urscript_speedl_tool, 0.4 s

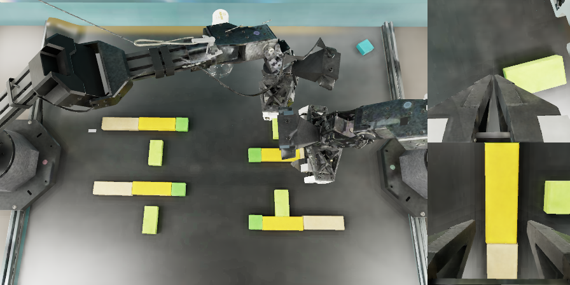R 172 672 164, -34 94 0, 0 0 100, 42. L 158 668 275, 35 92 -21, -23 -13 -96, 0. Camera 704, -1 96 27, 100 1 0

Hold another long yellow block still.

speedl(in_tool([-0.005, 0.000, 0.015, 0.00, 0.00, 0.00]), a=5) # right
rq_move(90) # right
speedl(in_tool([-0.011, -0.004, 0.025, 0.00, 0.00, 0.00]), a=5) # left
rq_move(255) # left
